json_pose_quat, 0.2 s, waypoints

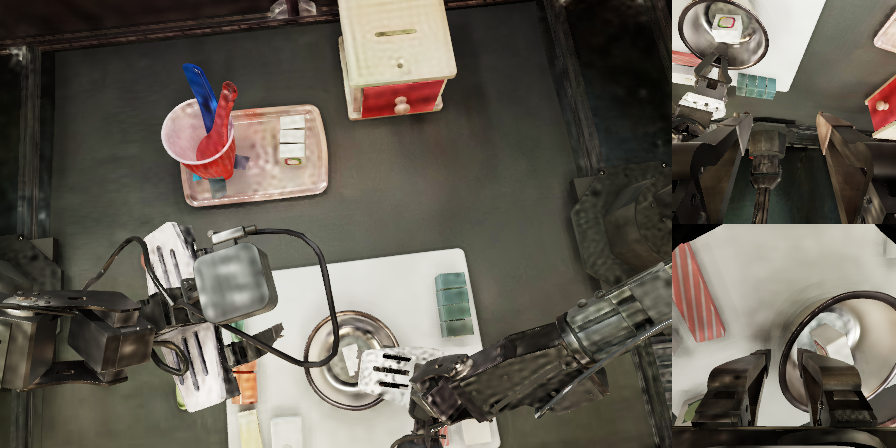R -140 -78 35, 7 25 -97, 25 93 26, 25. L -57 58 222, 13 -60 -79, 98 22 0, 48. Camera -112 -12 714, 25 -2 -97, -11 -99 -1
{"right": {"position": [-0.140, -0.078, 0.035], "rotation": [0.021, 0.128, 0.983, 0.128], "gripper": 0.025}, "left": {"position": [-0.057, 0.058, 0.222], "rotation": [0.252, 0.592, 0.739, -0.202], "gripper": 0.048}}

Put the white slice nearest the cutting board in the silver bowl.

{"right": {"position": [-0.140, -0.078, 0.039], "rotation": [0.021, 0.130, 0.983, 0.129], "gripper": 0.026}, "left": {"rotation": [0.251, 0.592, 0.739, -0.202], "gripper": 0.050}}
